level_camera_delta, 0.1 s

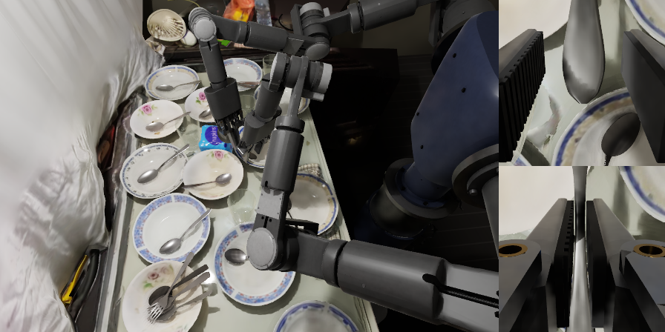R -44 682 564, 18 96 -22, 79 -1 61, 6. L 4 655 502, -14 97 17, 79 1 62, 36. Camera 850, 0 82 57, 100 0 0

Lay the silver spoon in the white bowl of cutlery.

R500500500500500500494 L498510500499500500497
